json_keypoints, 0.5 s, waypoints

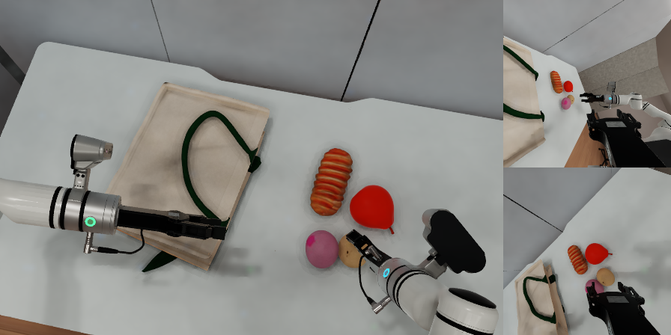R 350 -120 111, 36 15 -92, -57 -74 -35, 63. L 315 129 257, 9 -97 -21, -34 -23 91, 63. Camera 178 48 932, 33 6 -94, 18 -98 0
{"right": {"points": [306.6, -138.4, 221.4, 373.5, -89.2, 125.3, 326.0, -151.1, 96.5]}, "left": {"points": [304.1, 245.3, 282.7, 300.9, 118.9, 294.8, 329.5, 138.3, 219.1]}}

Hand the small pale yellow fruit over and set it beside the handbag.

{"right": {"points": [298.7, -190.3, 181.2, 353.5, -107.6, 101.9, 347.9, -181.7, 64.4]}, "left": {"points": [304.4, 242.2, 282.9, 297.9, 116.0, 296.4, 325.7, 133.9, 220.0]}}
